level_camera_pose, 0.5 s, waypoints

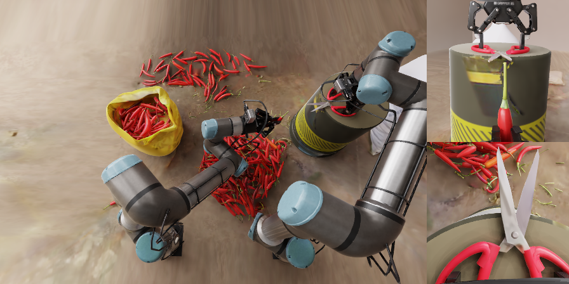R 467 764 421, 0 100 0, -25 0 97, 88. L 226 809 367, 94 27 21, 23 -2 -97, 12. Camera 1131, -5 94 32, 100 6 0
R617691355500600500475500597088 L556702342594527521523498403012

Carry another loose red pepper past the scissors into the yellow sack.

R617691355501600500475500597088 L576701348595526520521500402000
